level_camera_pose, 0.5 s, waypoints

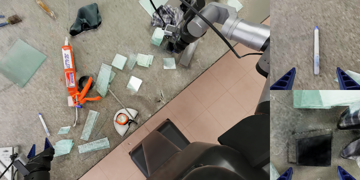R 219 794 358, -20 98 9, 41 0 91, 62. L -436 726 -139, -39 58 72, 88 0 48, 60. Camera 822, 0 99 14, 100 0 0
R555699339480598509541500591062 L391682215461558572588500548060

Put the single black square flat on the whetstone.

R554703339479597510541500591062 L391681215
